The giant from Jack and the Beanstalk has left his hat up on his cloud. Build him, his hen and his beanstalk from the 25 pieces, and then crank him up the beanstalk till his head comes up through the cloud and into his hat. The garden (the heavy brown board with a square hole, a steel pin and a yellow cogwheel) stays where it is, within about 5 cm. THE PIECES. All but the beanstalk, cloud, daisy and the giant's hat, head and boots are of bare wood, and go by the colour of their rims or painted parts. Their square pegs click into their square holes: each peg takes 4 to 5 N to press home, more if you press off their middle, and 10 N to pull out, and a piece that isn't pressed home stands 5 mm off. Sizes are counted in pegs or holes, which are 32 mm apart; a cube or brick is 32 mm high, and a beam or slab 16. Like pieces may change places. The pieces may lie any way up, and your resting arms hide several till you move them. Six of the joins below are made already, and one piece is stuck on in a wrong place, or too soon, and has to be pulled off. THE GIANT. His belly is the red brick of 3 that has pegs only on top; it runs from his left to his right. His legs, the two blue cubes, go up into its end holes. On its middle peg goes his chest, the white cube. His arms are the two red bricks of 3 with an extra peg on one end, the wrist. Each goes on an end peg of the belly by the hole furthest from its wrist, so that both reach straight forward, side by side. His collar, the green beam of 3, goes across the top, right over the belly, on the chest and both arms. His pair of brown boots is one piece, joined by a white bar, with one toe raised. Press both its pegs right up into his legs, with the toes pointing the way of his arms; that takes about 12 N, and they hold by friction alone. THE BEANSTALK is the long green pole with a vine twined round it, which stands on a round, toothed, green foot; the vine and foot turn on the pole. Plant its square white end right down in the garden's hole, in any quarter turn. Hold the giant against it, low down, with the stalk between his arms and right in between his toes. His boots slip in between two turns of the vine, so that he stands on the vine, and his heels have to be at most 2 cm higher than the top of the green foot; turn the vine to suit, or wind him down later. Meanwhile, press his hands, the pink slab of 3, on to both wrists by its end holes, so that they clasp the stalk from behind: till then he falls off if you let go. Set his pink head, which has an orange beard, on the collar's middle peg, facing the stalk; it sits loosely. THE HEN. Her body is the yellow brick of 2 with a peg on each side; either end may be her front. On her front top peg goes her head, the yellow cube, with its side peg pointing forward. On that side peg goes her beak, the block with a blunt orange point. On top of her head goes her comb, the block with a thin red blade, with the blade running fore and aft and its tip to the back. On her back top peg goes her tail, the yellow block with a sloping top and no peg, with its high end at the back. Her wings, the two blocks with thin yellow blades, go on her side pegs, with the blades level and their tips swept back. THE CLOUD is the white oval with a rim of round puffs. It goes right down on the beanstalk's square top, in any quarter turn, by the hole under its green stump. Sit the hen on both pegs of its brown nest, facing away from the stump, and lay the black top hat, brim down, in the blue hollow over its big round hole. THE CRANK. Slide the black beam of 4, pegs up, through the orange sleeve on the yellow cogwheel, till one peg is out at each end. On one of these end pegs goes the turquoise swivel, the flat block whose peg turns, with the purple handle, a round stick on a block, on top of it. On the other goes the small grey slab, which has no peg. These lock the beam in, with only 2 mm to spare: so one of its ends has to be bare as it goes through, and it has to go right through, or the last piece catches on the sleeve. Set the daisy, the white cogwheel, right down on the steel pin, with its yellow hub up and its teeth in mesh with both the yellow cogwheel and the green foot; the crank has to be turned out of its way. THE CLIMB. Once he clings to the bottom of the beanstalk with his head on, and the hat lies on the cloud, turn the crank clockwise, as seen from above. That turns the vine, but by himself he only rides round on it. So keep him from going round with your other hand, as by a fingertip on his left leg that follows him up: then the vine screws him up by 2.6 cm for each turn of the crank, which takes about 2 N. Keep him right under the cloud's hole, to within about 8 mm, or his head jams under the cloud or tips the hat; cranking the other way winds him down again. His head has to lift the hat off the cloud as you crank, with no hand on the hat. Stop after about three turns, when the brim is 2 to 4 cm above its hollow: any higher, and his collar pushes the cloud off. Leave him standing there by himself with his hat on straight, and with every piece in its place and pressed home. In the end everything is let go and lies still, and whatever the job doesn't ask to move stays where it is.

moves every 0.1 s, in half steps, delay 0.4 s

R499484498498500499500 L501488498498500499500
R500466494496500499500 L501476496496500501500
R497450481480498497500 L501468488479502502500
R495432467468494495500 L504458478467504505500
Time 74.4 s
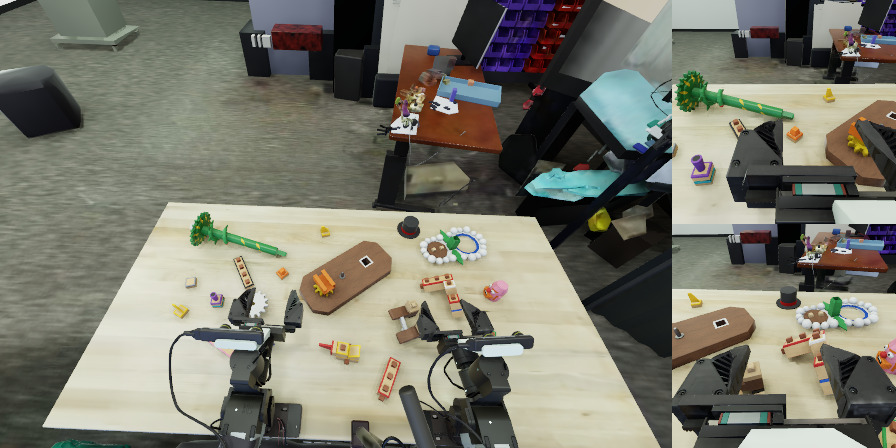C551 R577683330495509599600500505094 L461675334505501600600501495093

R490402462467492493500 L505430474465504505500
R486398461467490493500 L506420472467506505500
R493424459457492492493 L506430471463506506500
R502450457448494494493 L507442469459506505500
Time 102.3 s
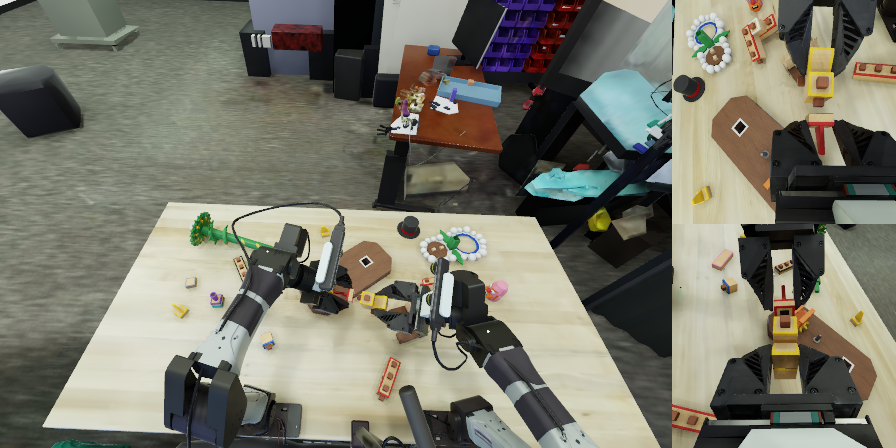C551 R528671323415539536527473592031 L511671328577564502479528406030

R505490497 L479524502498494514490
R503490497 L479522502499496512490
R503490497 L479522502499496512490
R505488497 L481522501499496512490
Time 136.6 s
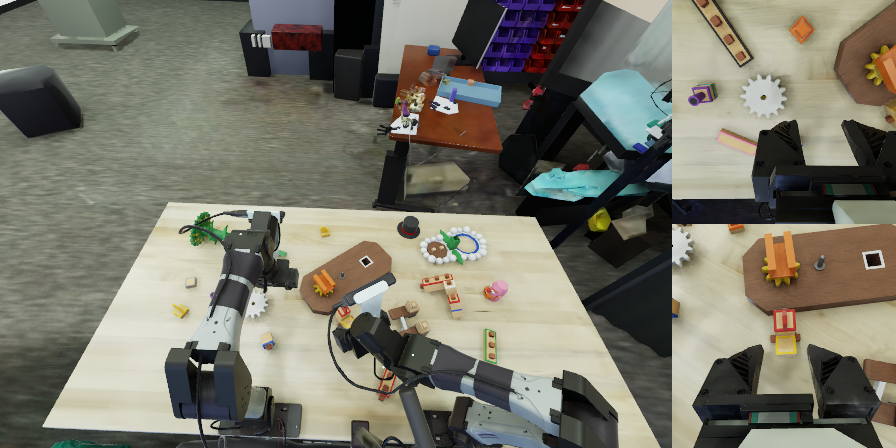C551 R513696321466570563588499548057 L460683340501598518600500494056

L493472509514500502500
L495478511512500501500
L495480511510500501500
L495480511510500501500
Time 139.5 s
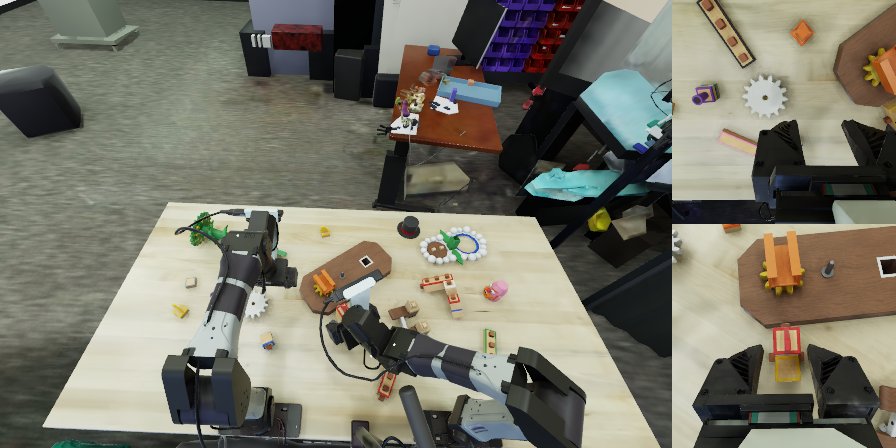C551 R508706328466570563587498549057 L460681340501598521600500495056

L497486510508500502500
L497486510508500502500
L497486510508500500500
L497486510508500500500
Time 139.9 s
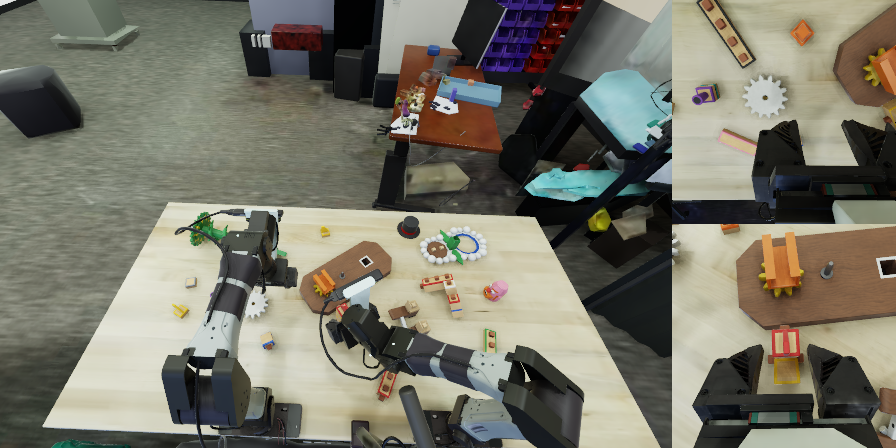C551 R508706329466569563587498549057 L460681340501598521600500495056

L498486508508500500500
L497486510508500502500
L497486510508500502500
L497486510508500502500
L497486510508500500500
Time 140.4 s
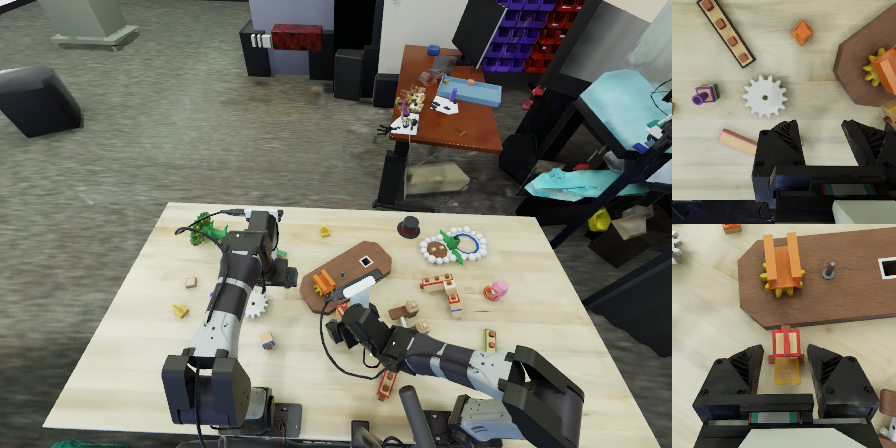C551 R508706329465569563587499550057 L460681340501598521600500495056

L497486510508500500500
L498486508508500502500
L497486510508500502500
L497486510508500502500
L497486510508500500500
L497486510508500500500
L497486510508500502500
L497486510508500502500
L497486510508500502500
L498486508508500500500
L497486510508500500500
L497486510508500500500
L497486510508500502500
L497486510508500502500
L498486508508500502500
L497486510508500502500
L497486510508500500500
R500500500499500498460 L497486510508500500500
R499500502499500498460 L497486510508500500500
R499500502499500498461 L497486510508500502500
R500498500498500499470 L497486510508500502500
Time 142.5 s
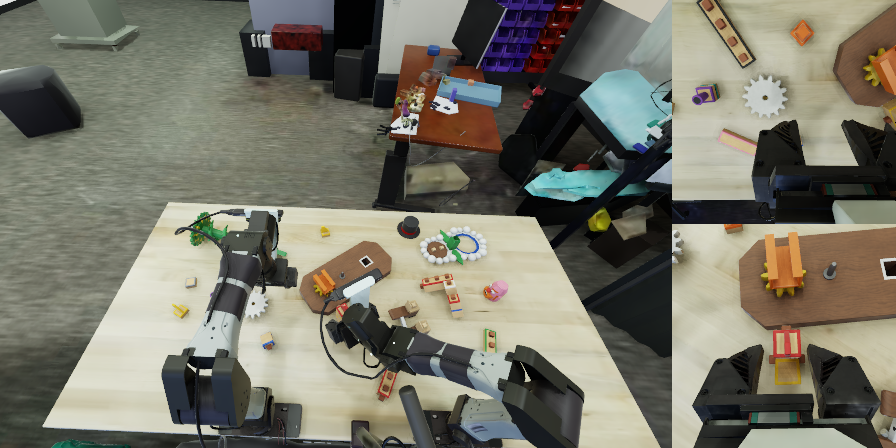C551 R508706329464570562586499551057 L460681340501598521600500495056

R500498500498500499470 L498486508508500502500
R500498500498500499470 L497486510508500500500
L497486510508500502500
L498488508508500502500
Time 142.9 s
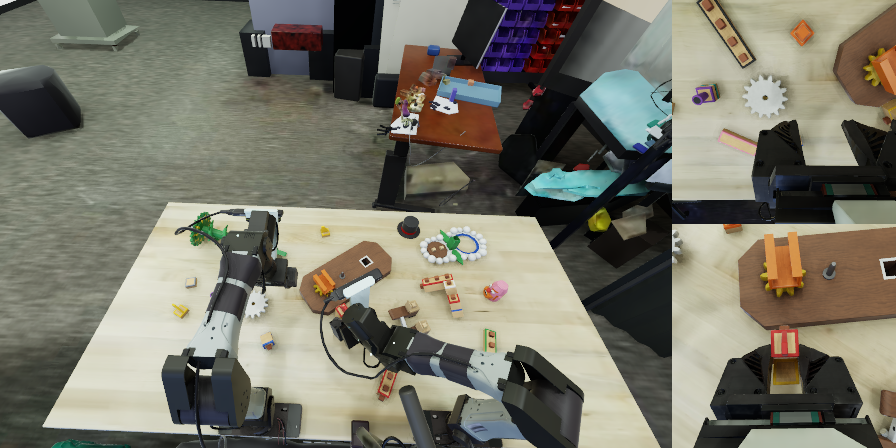C551 R508706329465570562586499550031 L460681340501598521600500495056

L497488510508500502500
L497488510508500502500
L497488510508500502500
L498488508508500502500
L498488508508500502500
L498490508506500502500
L498494506
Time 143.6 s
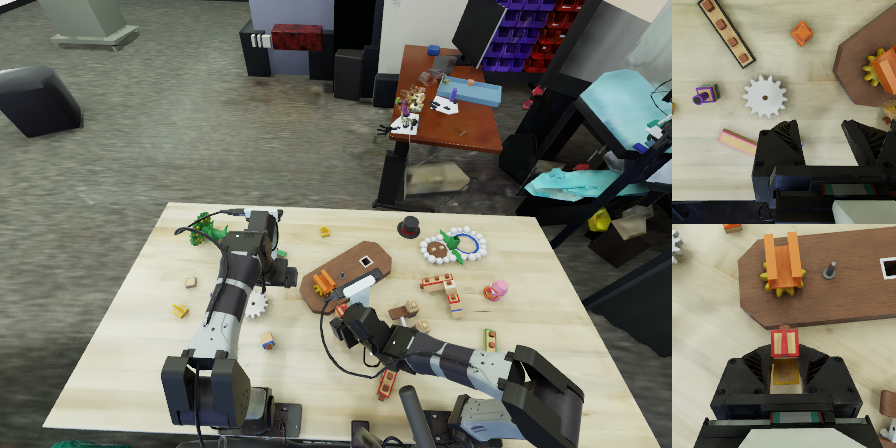C551 R508706329464570562586499550031 L460680340501598522600500495056

L498496506
L498496506
L498494506
L498496506
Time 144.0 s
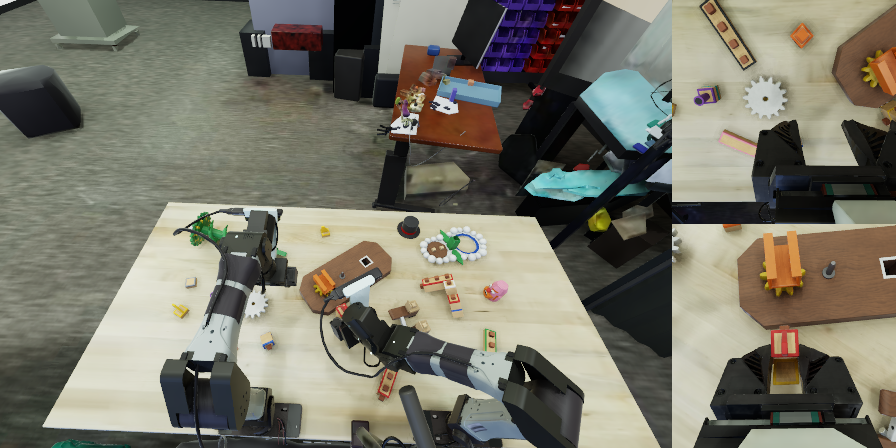C551 R508706329465570562586499550031 L460680340501597523600500495056

L498496506
L498496506
L496496505
L496496505
L497496503
L497496503
L497496503
L497496503
L497496503
L497496503
L497496503
L499496504
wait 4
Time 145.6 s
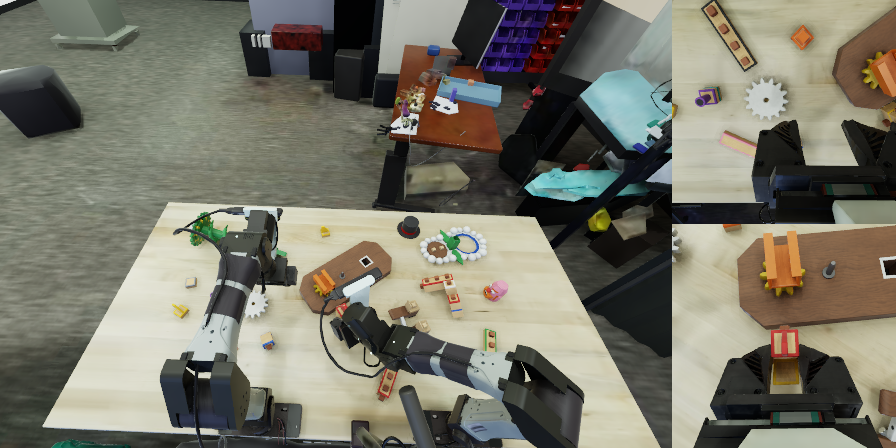C551 R508706329465570562586499550031 L460679341501597524600500495056

R500488500 L501508511498510501500
R500478500 L500514521493516504500
R505462495499500498490 L501534548485546510500
R510444493497500495490 L501558569475574516500
R505432497502500501490 L501590579468588518500
R497424503506500508490 L499604579465592515500
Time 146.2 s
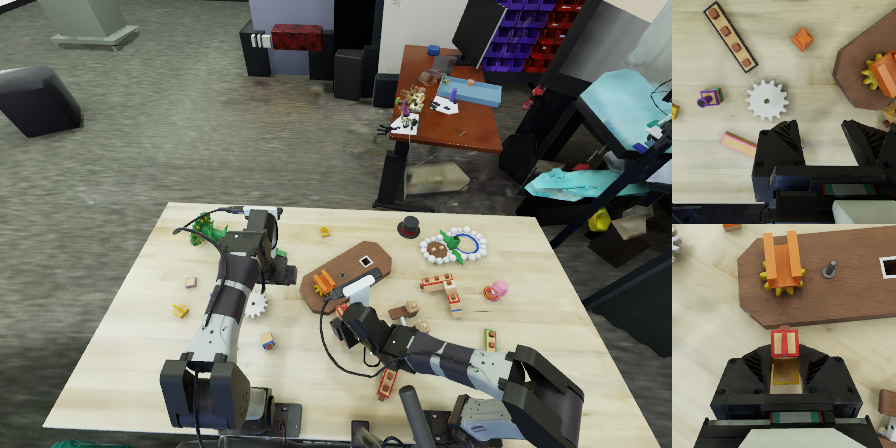C551 R508706329465571562586499550031 L460679341500597525600501494056

R499444504506500508490 L497608572466584511505
R502466501503500505490 L496608567469578508505
R502478499 L494592542474558505500
R501478498 L496576522477544502500
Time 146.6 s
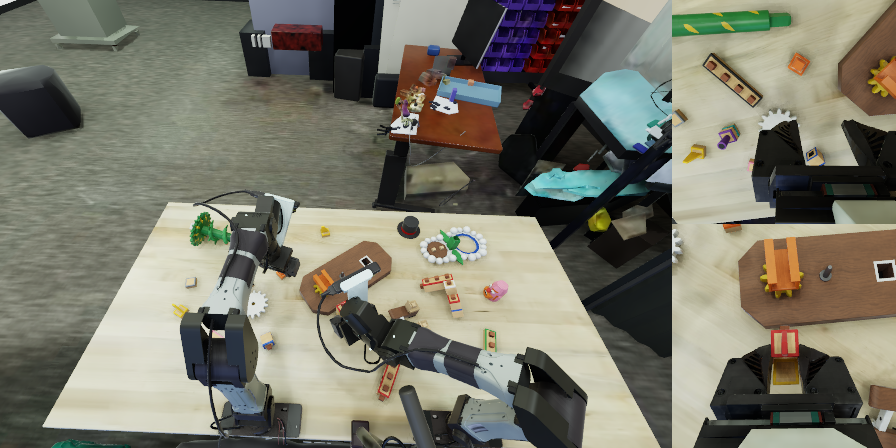C551 R508701329467573560586497550031 L460685354500598517593506464056

R496474501504500507490 L496548501481526501500
R495472503504500507490 L496530493486516498500
R495472503506500508490 L497524482486508498500
R495472503506500508490 L498526479486504498500
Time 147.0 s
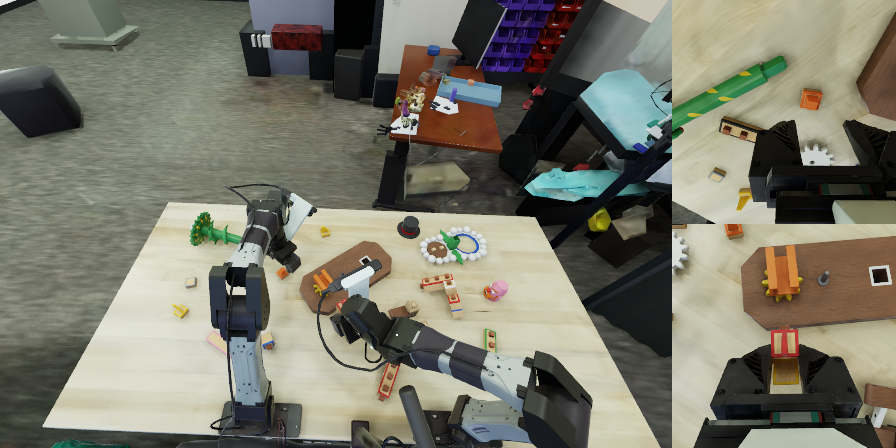C551 R508698328467573560586497550031 L460699368499600507575506434061

R495472503506500508490 L498526477486502498500
R495472503506500508490 L498526477486502498500
R495472505506500508490 L498526477486502498500
R495472505506500508490 L498526477486502498500
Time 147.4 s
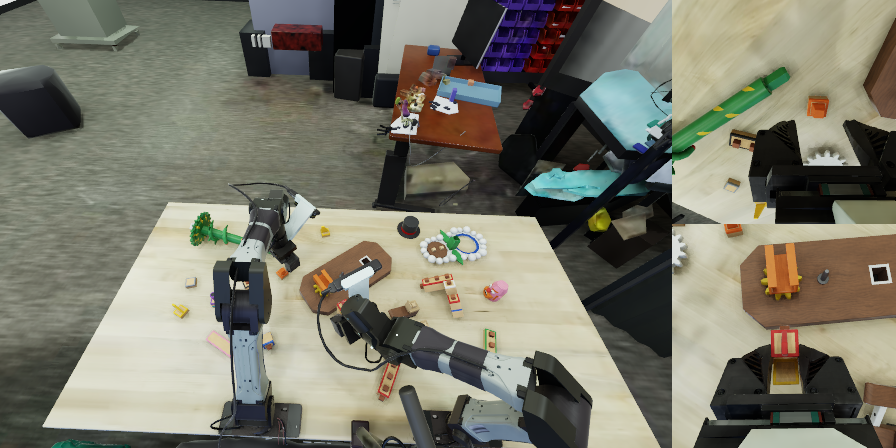C551 R509699328467573560586497550031 L459701371499600507569506428061

R496472505506500508490 L498526477486500498500
R495472505506500508490 L498526477486500498500
R495472503506500508490 L500526477486500498500
R495472503506500508490 L500526477486500498500
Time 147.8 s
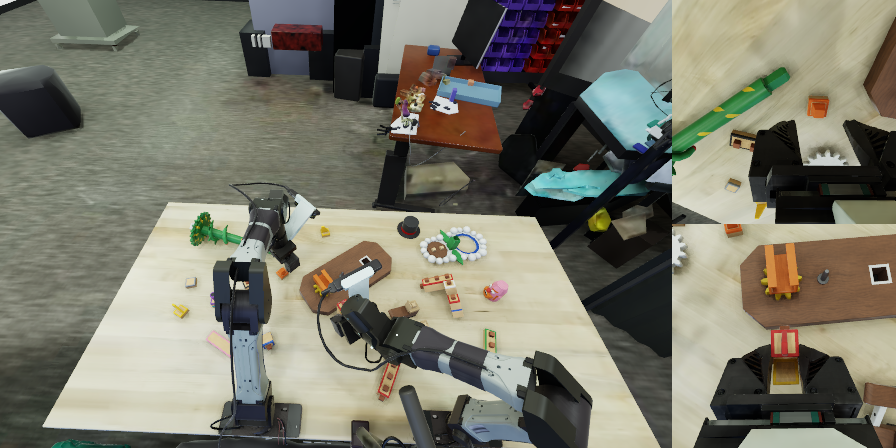C551 R509699328467573560586497550031 L459701371499600507569506428061

R495472505506500508490 L500526477486500498500
R496472505506500508490 L500526477486500498500
R495472505506500508490 L500526477486500498500
R495472503506500508490 L500524479486500498500
R495472503506500508490 L500520484488500499500
R495472505506500508490 L501512488492500498500
R496472505506500508490 L502504492
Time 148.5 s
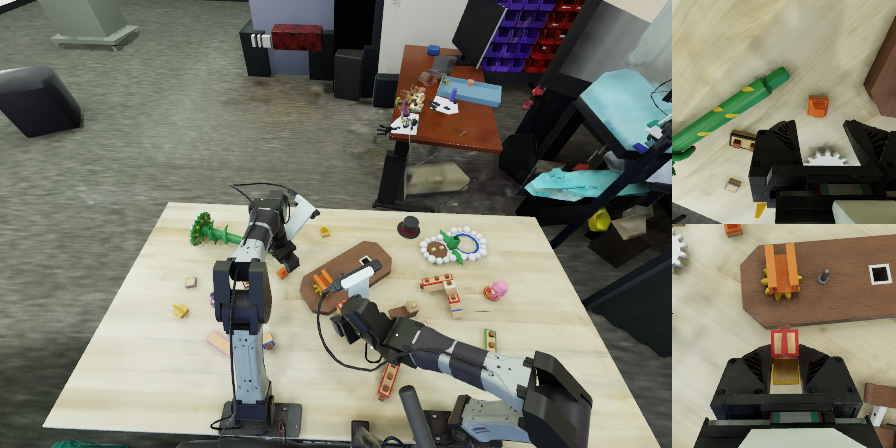C551 R509699328467573560586497550031 L459701370499600506569505427061

R496472505506500508490 L503500497
R495472503506500508490 L503500497
R495472503506500508490 L503500497
R495472503506500508490 L503500497
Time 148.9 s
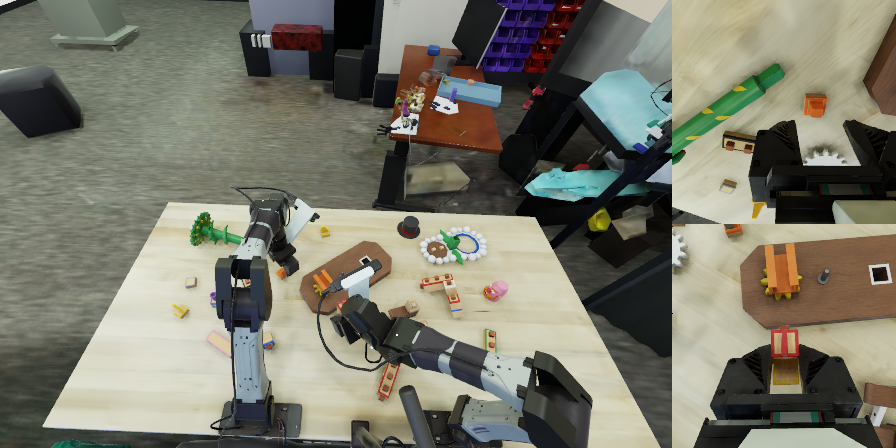C551 R509699328467573560586497550031 L459704368498600501569502427061

R496472505506500508490 L503500497
R495472505506500508490 L505500497
R495472503506500508490 L503510497
R495472503506500508490 L501518496
R495472505506500508490 L501532502502502499500
R496472505506500508490 L500536515506502500500
R496472505506500508490 L502532523511502499500
R495472505506500508490 L502526523511502499500
R495472503506500508490 L501524517508500500500
R495472503506500508490 L501522511
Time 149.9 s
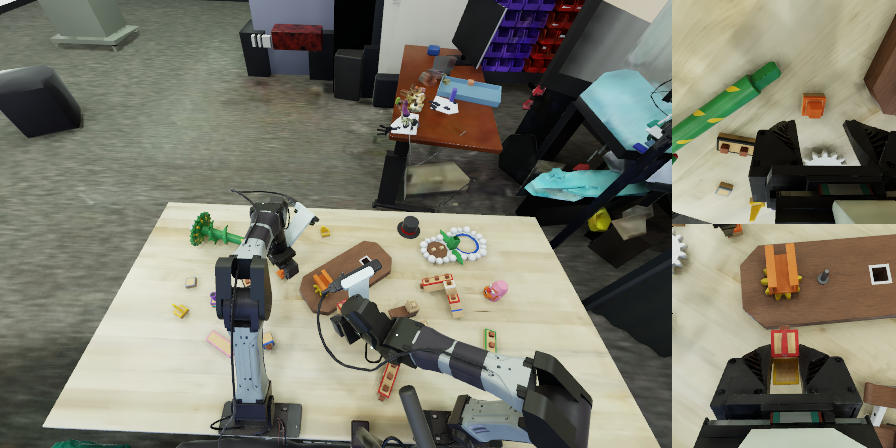C551 R509699328467573560586497550031 L458707366499600498569500427061

R495472503506500508490 L502520509502500499500
R495472505506500508490 L502514509
R496472505506500508490 L502514507
R496472505506500508490 L501518502500500500500
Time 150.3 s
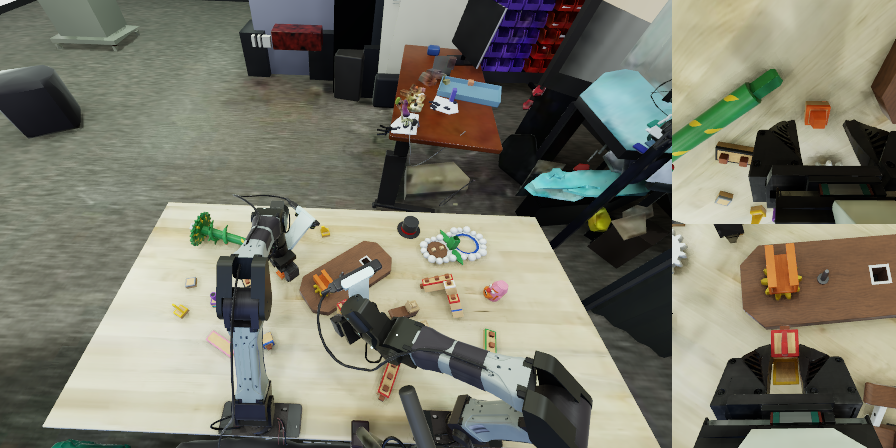C551 R509699328467573560586497550031 L458712367499600500568501427061

R495472503506500508490 L502518501
R495472503506500508490 L501514502
R495472503506500508490 L501510504
R496472505506500508490 L503508505
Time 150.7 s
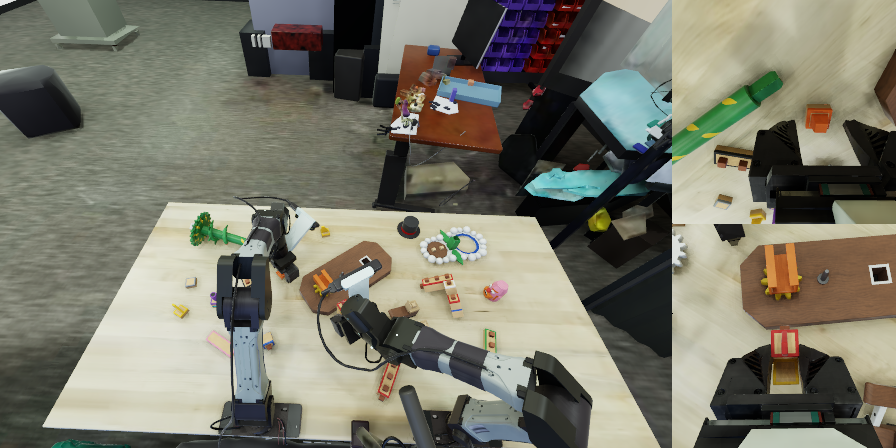C551 R509699328467573560586497550031 L458713367499600500568501427061

R496472505506500508490 L503506505
R495472505506500508490 L501506504
R495472503506500508490 L501506504
R495472503506500508490 L501504502
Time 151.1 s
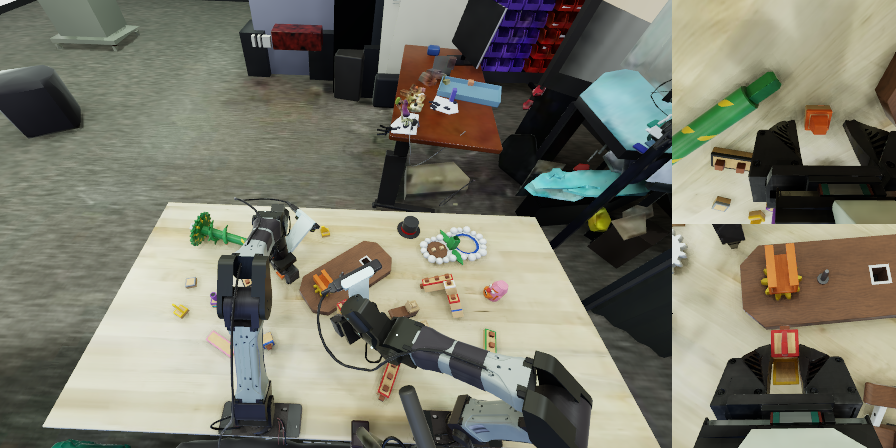C551 R509699328467573560586497550031 L458714367499600499568501427061

R495472503506500508490 L501504502
R495472505506500508490 L501504502
R496472505506500508490 L501504502
R496472505506500508490 L501504502
R495472503506500508490 L501504502
R495472503506500508490
R495472503506500508490
R495472505506500508490
R496472505506500508490
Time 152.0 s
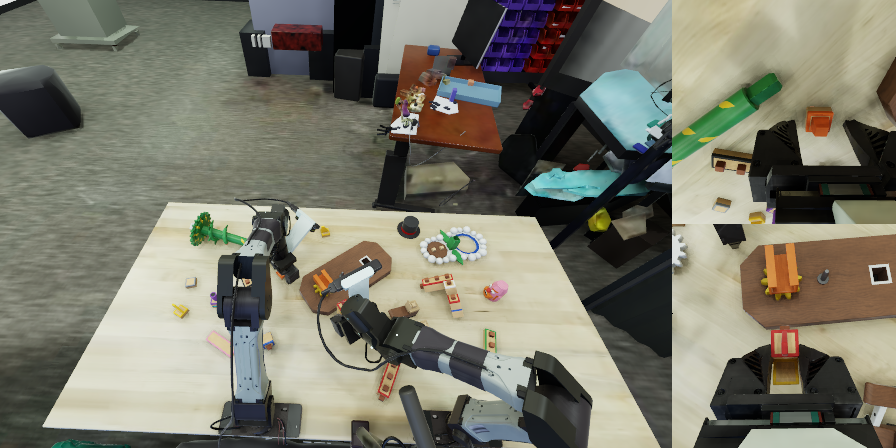C551 R509699328467573560586497550031 L458715367499600500568501427061

R496472505506500508490
R495472505506500508490
R495472503506500508490
R495472503506500508490
R495472503506500508490
R495472505506500508490
R496472505506500508490
R496472505506500508490
R495472503506500508490
R495472503506500508490
R495472503506500508490
R496472505506500508490
R495472505506500508490
R495472505506500508490
R495472503506500508490 L500500500500500500460
R495472503506500508490 L500500500500500500460
R495472505506500508490 L500500500500500500460
R496472505506500508490 L500500500500500500470
R496472505506500508490 L500500500500500500470
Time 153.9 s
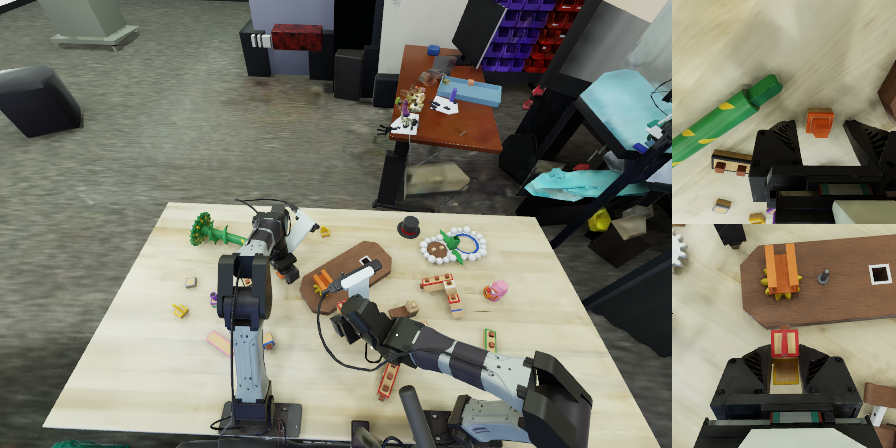C551 R509698328467573560586497550031 L458715367499600500568501427052

R495472503506500508490 L500500500500500500470
R495472503506500508490
R495472503506500508490
R496472505506500508490
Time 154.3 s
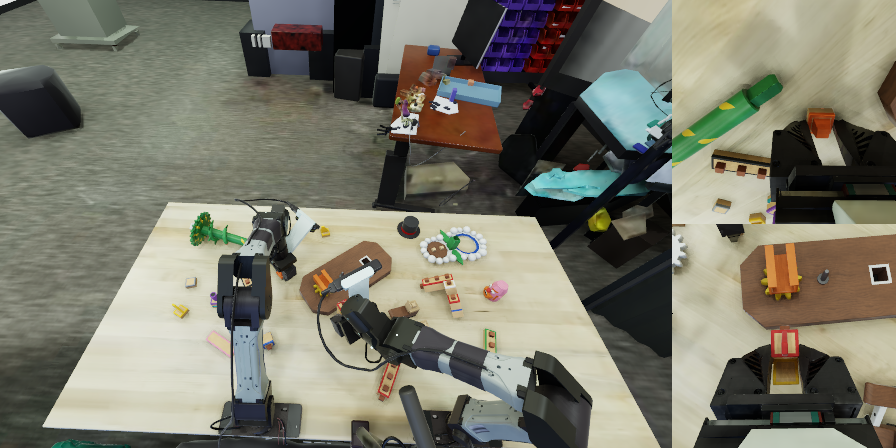C551 R509698328467573560586497550031 L458715367499600500568501427030

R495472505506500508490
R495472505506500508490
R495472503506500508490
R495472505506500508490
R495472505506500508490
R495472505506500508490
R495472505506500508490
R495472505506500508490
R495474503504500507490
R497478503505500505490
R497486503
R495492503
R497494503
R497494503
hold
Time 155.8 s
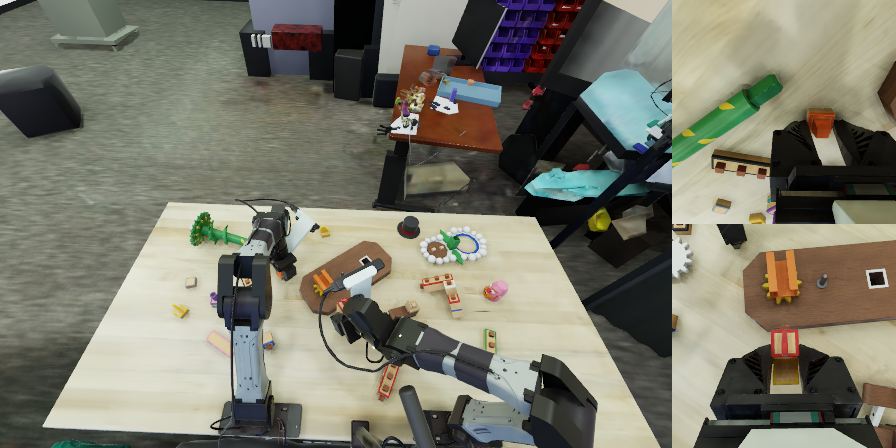C551 R508696328466571561586498550031 L458715367499600500568501427030

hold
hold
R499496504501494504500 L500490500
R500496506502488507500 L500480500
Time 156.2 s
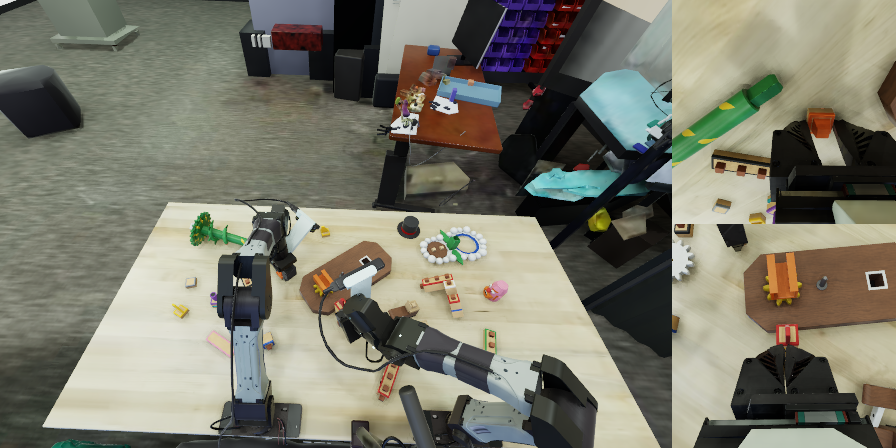C551 R508695329465571561586498550000 L458715367499600500568501427031

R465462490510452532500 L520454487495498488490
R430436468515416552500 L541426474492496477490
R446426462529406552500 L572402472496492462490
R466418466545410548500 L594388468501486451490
